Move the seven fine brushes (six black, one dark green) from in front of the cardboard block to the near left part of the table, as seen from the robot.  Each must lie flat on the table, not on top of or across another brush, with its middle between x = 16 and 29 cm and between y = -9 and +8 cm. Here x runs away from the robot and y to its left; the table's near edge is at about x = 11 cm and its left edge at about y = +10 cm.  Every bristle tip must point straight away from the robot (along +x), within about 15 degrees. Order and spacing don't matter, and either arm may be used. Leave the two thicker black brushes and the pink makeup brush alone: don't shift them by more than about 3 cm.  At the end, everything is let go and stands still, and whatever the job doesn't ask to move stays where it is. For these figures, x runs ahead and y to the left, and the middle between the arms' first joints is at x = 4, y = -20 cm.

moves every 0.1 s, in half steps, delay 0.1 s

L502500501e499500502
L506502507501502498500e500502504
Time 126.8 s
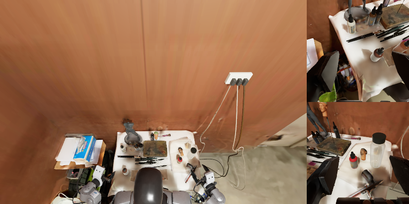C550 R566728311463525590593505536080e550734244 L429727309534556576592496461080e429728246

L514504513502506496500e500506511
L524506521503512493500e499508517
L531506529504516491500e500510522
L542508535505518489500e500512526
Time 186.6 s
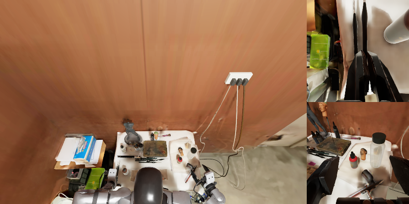C550 R566728311464525590593505536080e550734244 L433765305504581558600498495004e416687267

L495522472491496501497
L497522472491496501497
L494520473492496503497
L494520473492498503497
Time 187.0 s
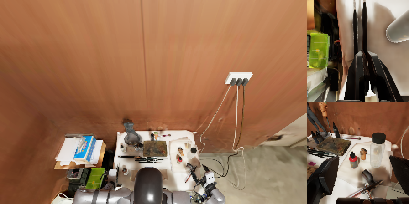C550 R566728311464525590593505536080e550734244 L433767305504581559600498497004e416689269

L495520472491498501497
L497518472491500501497
L497518472491500501497
L497518472491500501497
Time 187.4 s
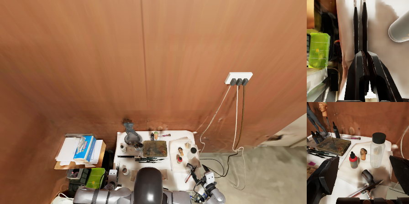C550 R566728311464525590593505536080e550734244 L433769305503581559600498497004e415690270

L497518472491500501497
L497520472491498501497
L497518472490498502497
L495518472490498502497
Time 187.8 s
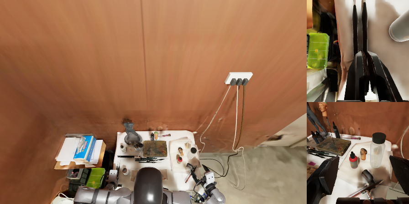C550 R566728311464525590593505536080e550734244 L433770305504581559600498497004e415692271

L495518472490500502497
L495518472490500502497
L495518472490500502514
L495518472490500502507
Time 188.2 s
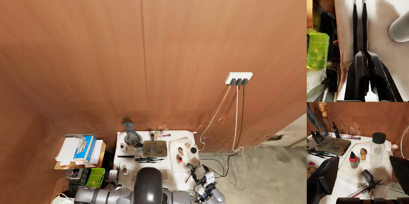C550 R566728311464525590593505536080e550734244 L433770306503580560600498498005e415692272

L495518470488500502500
L500500500500500500500
L500500500
hold
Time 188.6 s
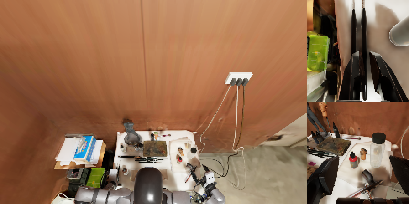C550 R566728311464525590593505536080e550734244 L433769308503578562600498497011e415693272

L499508482494500499500
L498510480491500501500
L499510478491500501500
L497510477493498501500
